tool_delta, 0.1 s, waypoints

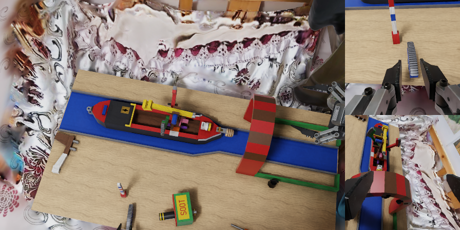R 281 819 380, -72 51 48, 27 -43 86, 88. L -125 1115 161, 10 48 87, 99 -2 -10, 24. Camera 1290, 0 92 40, 100 0 0

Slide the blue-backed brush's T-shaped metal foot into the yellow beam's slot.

R501499500499500500501 L497502503501499500500
